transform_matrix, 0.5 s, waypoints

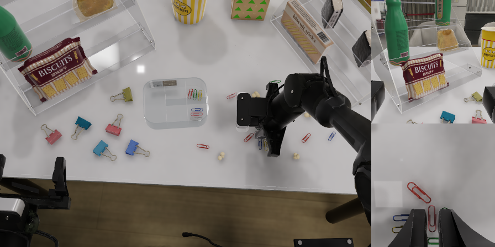R 317 -155 24, 1 20 -98, 100 -3 0, 8. L 180 289 178, 100 -1 -3, -1 -100 -6, 90. Camera 7 6 850, 36 1 -93, 4 -100 0
right matrix: 0.026 1.000 0.007 0.317 0.980 -0.027 0.200 -0.155 0.200 0.002 -0.980 0.024; gripper: 0.008
left matrix: 0.034 -0.015 0.999 0.180 -0.061 -0.998 -0.013 0.289 0.998 -0.061 -0.035 0.178; gripper: 0.090

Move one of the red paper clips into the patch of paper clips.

right matrix: 0.153 0.988 0.032 0.315 0.966 -0.156 0.206 -0.154 0.209 -0.001 -0.978 0.033; gripper: 0.014
